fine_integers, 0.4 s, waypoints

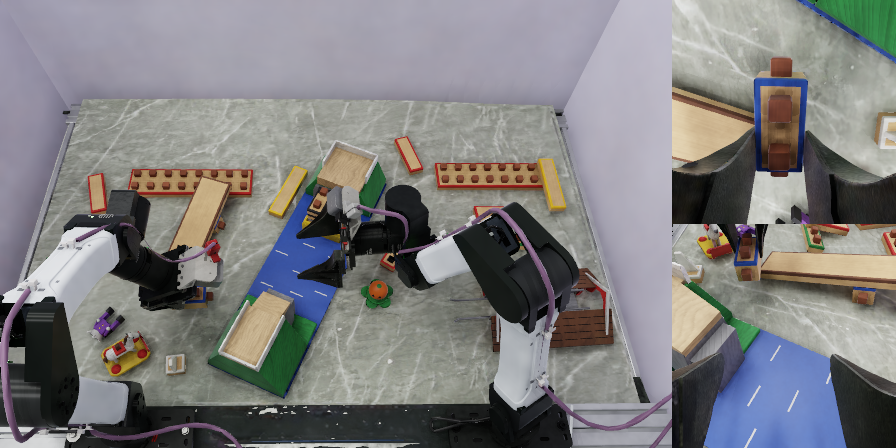R 279 32 114, -3 100 -8, 100 3 0, 78. L 223 244 64, 6 -50 -86, -100 -6 -3, 31. Camera -189 9 974, 52 -4 -85, -2 -100 3
27899,3154,11427,-12466,-12855,-11416,7794,22291,24419,6360,19902,-18906,5720,3150

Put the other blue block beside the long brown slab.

27904,3156,11444,-12447,-12861,-11436,7796,20822,23736,4315,19439,-18630,5536,0
